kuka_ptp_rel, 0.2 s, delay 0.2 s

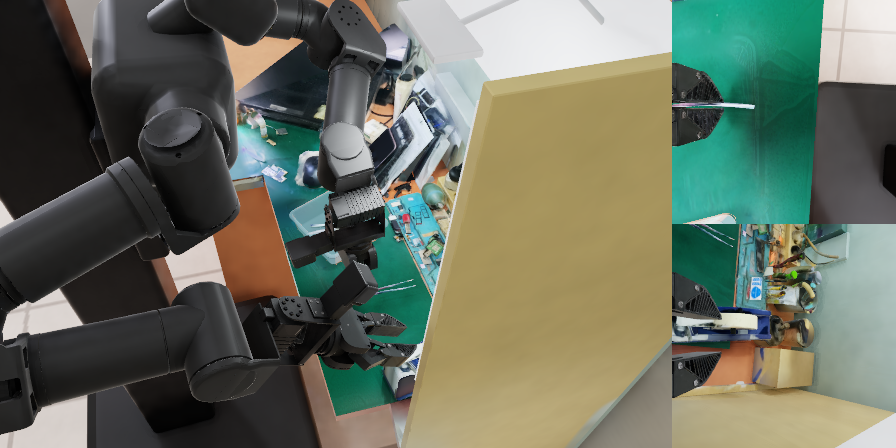R joints 81 -23 -44 -158 -48 26 0, 257 -342 209, 79 10 -60, 12 -99 0, 33. L joints -76 1 -114 -105 -18 27 -68, 241 -138 55, 2 -6 -100, -11 99 -6, 6. Camera 52 -737 988, 16 64 -75, 97 -25 -1

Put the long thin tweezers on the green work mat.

R: GRIP(32.1)
L: PTP_REL {A1 3.68, A2 0.02, A3 1.98, A4 2.42, A5 -3.68, A6 -2.63, A7 -1.46}
L: GRIP(0.0)
